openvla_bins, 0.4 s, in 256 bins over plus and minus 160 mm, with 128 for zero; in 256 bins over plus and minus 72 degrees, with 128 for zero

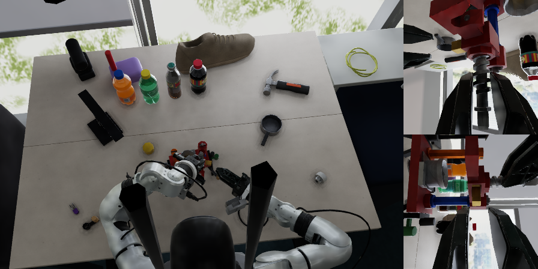R 53 109 944, -81 -53 27, 0 -45 -89, 17. L -6 71 919, 38 -27 89, -85 -49 22, 15. Camera 1047, -1 -44 -90

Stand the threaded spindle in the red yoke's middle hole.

128 128 128 128 128 128 51 128 130 131 128 128 130 0
